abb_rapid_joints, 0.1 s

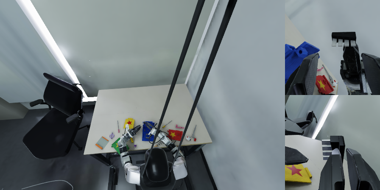R joints -38 -21 31 15 8 -24 6, 371 19 177, 65 71 27, 54 -68 50, 6. L joints -39 22 17 27 -50 51 -59, 361 80 156, 47 -83 29, -63 -9 77, 49. Camera -77 75 1094, 65 -4 -76, -9 -100 -2
T_ROB_R: MoveAbsJ [-38.1,-21.3,30.8,15.2,7.9,-23.7,6.2], vmax, fine, tool0;
T_ROB_R: g_MoveTo 5.5;
T_ROB_L: MoveAbsJ [-38.5,22.5,16.8,27.3,-50.2,51.4,-58.8], vmax, fine, tool0;
T_ROB_L: g_MoveTo 48.9;

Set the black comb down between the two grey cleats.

T_ROB_R: MoveAbsJ [-33.1,-18.8,29.1,8.8,5.0,-19.9,1.3], vmax, fine, tool0;
T_ROB_R: g_MoveTo 0.0;
T_ROB_L: MoveAbsJ [-38.5,20.3,17.4,29.0,-52.8,53.3,-60.5], vmax, fine, tool0;
T_ROB_L: g_MoveTo 48.2;
